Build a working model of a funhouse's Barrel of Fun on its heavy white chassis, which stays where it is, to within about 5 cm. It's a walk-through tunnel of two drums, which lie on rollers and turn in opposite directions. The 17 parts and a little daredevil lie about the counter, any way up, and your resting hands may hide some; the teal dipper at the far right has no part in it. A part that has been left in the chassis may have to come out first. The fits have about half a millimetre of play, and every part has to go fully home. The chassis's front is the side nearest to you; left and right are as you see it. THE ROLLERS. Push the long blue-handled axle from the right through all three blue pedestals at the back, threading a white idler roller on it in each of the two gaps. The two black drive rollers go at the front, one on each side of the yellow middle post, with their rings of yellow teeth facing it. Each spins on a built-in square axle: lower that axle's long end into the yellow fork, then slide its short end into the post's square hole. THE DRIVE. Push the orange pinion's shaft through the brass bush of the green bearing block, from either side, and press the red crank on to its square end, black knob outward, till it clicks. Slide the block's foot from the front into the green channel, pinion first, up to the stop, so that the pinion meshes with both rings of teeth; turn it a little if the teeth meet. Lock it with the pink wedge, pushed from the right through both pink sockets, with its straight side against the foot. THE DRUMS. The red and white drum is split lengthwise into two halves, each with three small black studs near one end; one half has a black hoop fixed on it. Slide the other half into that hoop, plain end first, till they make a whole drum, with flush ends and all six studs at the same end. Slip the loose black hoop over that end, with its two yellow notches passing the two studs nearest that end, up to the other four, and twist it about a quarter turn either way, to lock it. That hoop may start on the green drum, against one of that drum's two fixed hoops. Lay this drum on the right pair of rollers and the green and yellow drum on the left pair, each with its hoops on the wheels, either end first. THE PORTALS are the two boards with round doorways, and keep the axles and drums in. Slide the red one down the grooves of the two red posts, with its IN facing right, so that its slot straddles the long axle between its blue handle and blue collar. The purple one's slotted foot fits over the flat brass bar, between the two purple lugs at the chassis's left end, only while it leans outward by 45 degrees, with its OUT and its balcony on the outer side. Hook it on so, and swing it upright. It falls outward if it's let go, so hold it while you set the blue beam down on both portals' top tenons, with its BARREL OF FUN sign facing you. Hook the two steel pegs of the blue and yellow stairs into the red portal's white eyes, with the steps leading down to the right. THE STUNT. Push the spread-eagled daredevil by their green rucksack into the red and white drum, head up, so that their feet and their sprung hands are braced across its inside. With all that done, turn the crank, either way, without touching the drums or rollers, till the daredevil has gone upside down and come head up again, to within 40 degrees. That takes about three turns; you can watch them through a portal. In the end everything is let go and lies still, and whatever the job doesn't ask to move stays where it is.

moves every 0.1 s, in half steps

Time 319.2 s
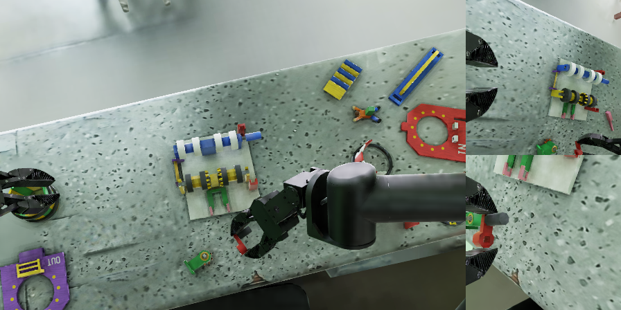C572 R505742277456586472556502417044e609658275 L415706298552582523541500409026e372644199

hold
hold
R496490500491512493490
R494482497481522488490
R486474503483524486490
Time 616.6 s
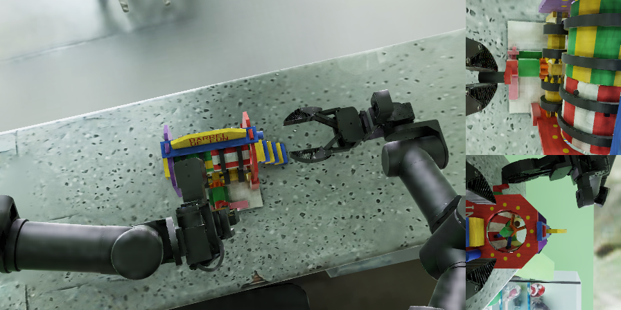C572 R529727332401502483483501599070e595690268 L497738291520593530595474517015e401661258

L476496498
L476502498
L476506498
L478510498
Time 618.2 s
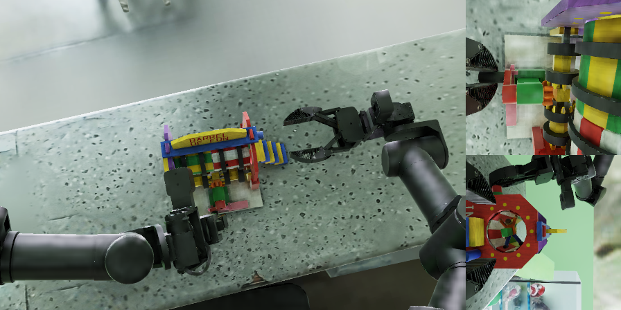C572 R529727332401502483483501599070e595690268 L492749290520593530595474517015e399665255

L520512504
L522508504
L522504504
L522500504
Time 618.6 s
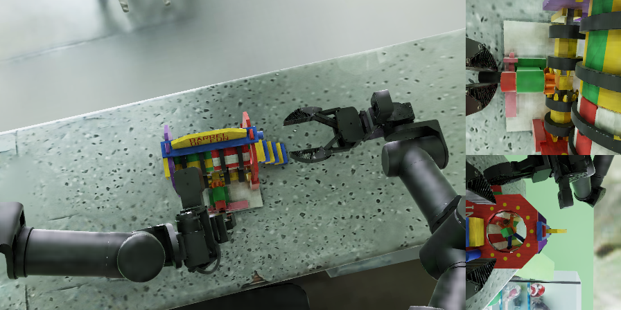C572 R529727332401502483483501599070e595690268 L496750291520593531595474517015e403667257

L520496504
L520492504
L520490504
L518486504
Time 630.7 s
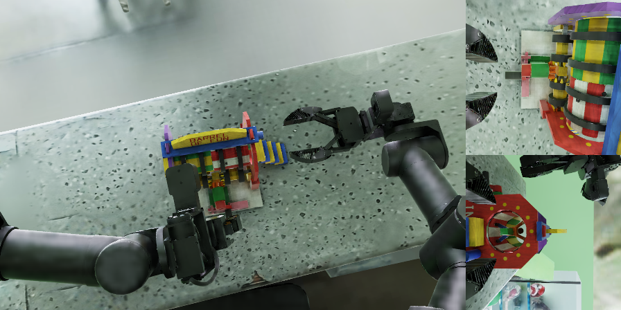C572 R529727332401502483483501599070e595690268 L496728285520593530595474517038e398661256

done
